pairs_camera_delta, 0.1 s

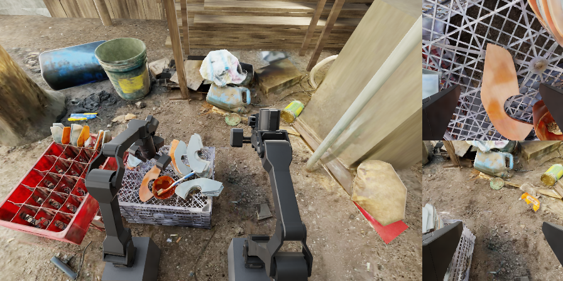R 155 -21 753, -2 -20 98, 100 2 3, 86. L -263 109 929, -2 64 76, 89 36 -28, 86. Camera 856, 2 -62 -78

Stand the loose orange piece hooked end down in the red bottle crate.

R: position x=+0 y=+0 z=+0 rotation rx=+0.0 ry=+0.0 rz=+0.0 | L: position x=+0 y=+2 z=+4 rotation rx=+0.4 ry=+0.0 rz=+0.0 grip=-16
